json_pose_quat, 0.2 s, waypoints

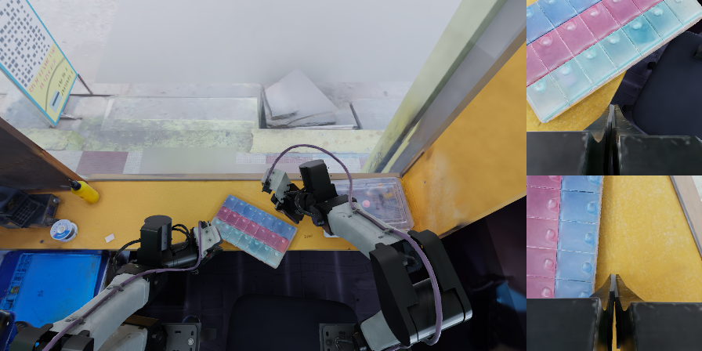R 327 -52 43, 29 67 -68, 91 -40 -1, 0. L 216 110 34, 36 -77 -52, -90 -43 3, 0. Camera 33 -19 844, 44 1 -90, 0 -100 -1
{"right": {"position": [0.327, -0.052, 0.043], "rotation": [0.222, -0.769, -0.498, -0.334], "gripper": 0.000}, "left": {"position": [0.216, 0.110, 0.034], "rotation": [0.270, 0.742, -0.459, 0.408], "gripper": 0.000}}

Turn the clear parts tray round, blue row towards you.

{"right": {"position": [0.328, -0.054, 0.035], "rotation": [0.219, -0.773, -0.493, -0.333]}, "left": {"position": [0.220, 0.107, 0.029], "rotation": [0.278, 0.727, -0.476, 0.410]}}
